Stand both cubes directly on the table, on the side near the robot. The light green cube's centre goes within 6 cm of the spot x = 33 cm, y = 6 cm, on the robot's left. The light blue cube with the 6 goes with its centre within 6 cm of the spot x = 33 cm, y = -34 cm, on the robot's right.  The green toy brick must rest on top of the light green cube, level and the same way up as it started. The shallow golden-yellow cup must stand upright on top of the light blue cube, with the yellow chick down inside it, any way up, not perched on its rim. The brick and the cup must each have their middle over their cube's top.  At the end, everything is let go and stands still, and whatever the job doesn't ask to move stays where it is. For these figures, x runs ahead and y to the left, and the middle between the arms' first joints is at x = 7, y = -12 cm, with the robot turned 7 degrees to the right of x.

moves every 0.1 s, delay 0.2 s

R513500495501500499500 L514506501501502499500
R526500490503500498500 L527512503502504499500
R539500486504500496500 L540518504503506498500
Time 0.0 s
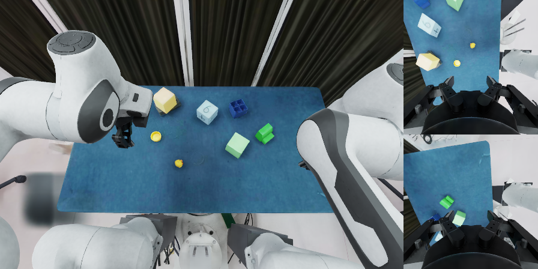C568 R574642294497600496484496401085e559553180 L448640310498600497489497401085e435554194

R533501486504500497500 L535518502502505498500
R534503484503499498500 L537522502501505499500
R535504482 L538523503500505499500
R540505481 L544525504500505499500
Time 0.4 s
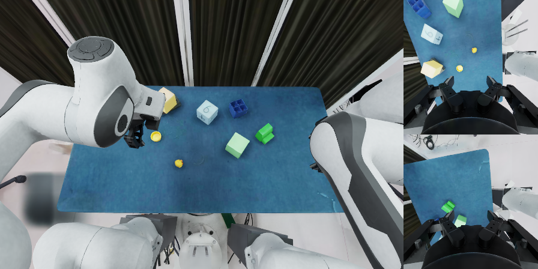C568 R583641292499600498483498401085e558554178 L457642311500600500482500402085e434553196

R532505484 L535521503499503500500
R519505489 L537522503499503500500
R508505493 L539523504499504500500
R502504496 L544524505499505500500
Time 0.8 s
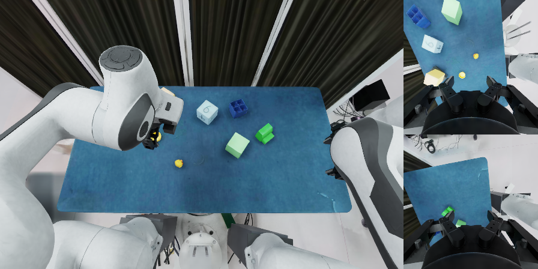C568 R593641288499600499483499401085e557556176 L467647311500600501476501403085e434551200

R501505496 L536520504499504500500
R501504496 L538520505498504500500
R501504497 L540520506498504499500
R501503498 L546522507498505499500
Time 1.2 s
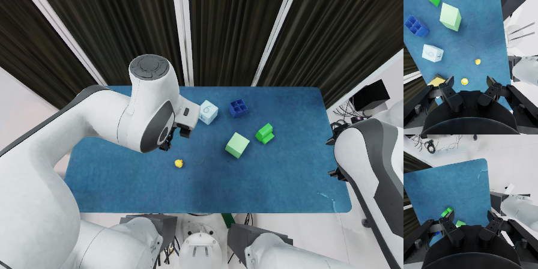C568 R594641288499600499484499401085e557556176 L477653312499600501470501404085e436549207

R501501499 L537519505498503499500
L539521505498503500500
L541522506499504500500
L547524506499505499500
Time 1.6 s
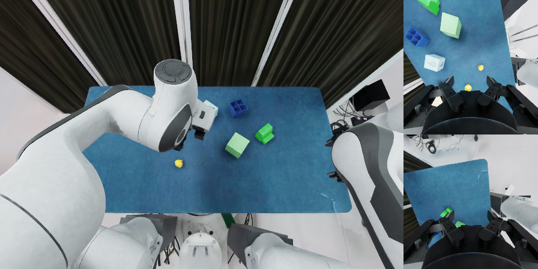C568 R594642287500600500485500401085e556556175 L487657313500600501465501406085e439547214

L538520505499503499500
L539521505498504500500
L541522506498504500500
L546525507499505500500
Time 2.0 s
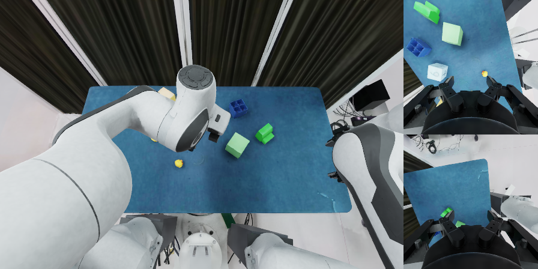C568 R594642287500600500485500401085e556556175 L498662314500600501460501408085e442546222

L537521506499504500500
L538523506499504501500
L539524507499505501500
L544526508499505501500
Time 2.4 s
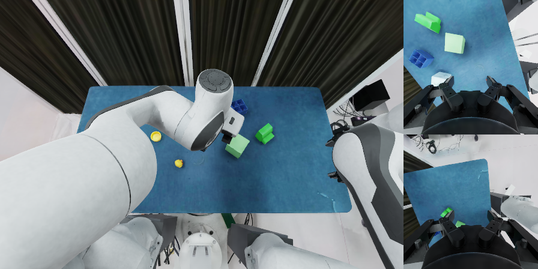C568 R594642287500600500485500401085e556556175 L507666315501600501455501411085e446546230

L536522506499504500500
L538525506499504500500
L539526507499505500500
L541527507500505501500
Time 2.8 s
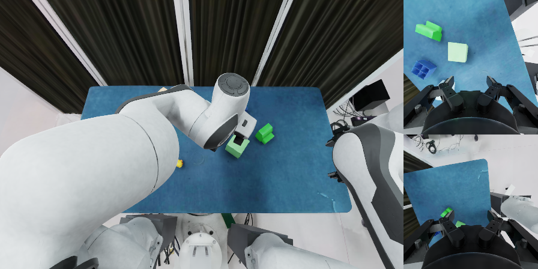C568 R594642287500600500485500401085e556556175 L518672316501600500450501414085e451547240

L536524506499504501500
L533524505499503500500
L528523505499503500500
L524521505
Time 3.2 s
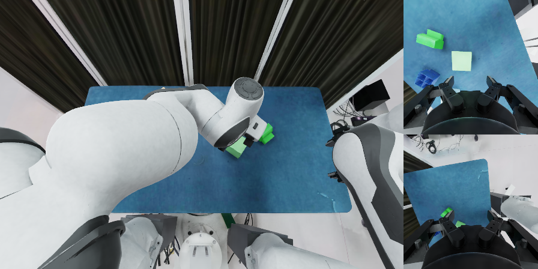C568 R594642287500600500485500401085e556556175 L527678317500600500445500416085e456550249

L521519504500502500500
L519517503
L517515503500501500500
L515513502
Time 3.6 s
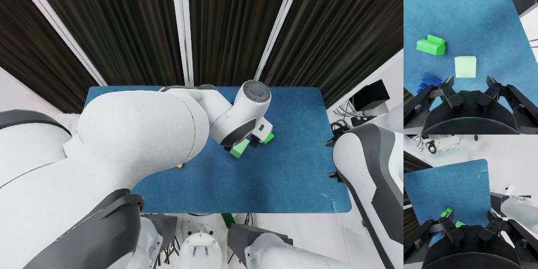C568 R594642287500600500485500401085e556556175 L533682318500600500443500418085e459552254

L514512502500501500500
L513512502
L512512502500501500500
L510510502
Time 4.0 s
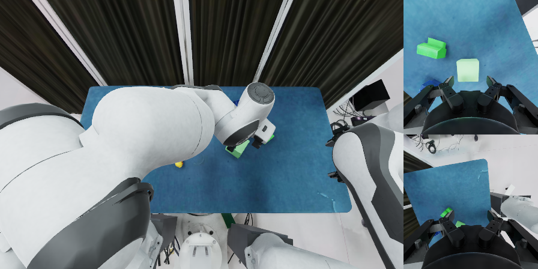C568 R594642287500600500485500401085e556556175 L536684318500600500441500419085e461554258

L508508502
L506507502
L505506501
L504505501
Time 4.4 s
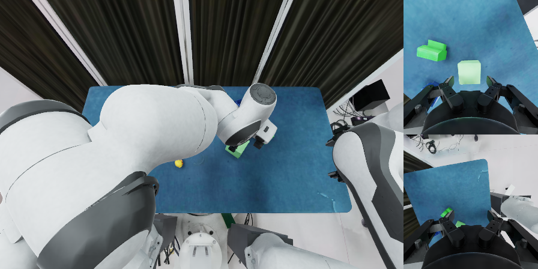C568 R594642287500600500484500401085e557556175 L538686318500600500440500420085e462555260

L504505501
L503504500
L502502500
hold
